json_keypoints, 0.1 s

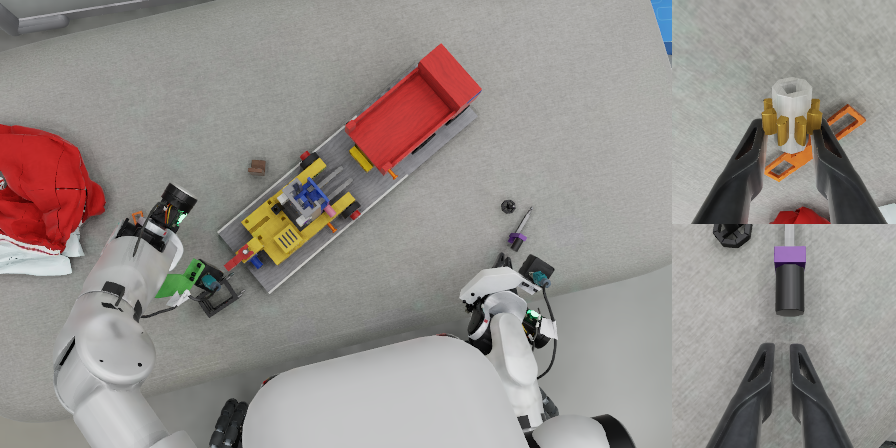R 186 -243 12, 60 -41 -69, -68 -71 -16, 9. L 311 213 36, 7 0 -100, -72 69 -5, 21. Camera 204 9 1023, 9 -3 -100, -22 -97 1
{"right": {"points": [114.6, -193.5, 94.1, 196.2, -233.0, 14.2, 176.7, -253.4, 9.5]}, "left": {"points": [302.7, 213.0, 155.7, 296.1, 227.1, 35.0, 325.6, 198.8, 37.0]}}

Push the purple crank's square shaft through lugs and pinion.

{"right": {"points": [115.3, -198.8, 92.7, 197.0, -238.6, 13.0, 177.8, -258.9, 8.5]}, "left": {"points": [302.7, 213.1, 155.7, 303.6, 219.9, 35.5, 318.0, 206.0, 36.5]}}
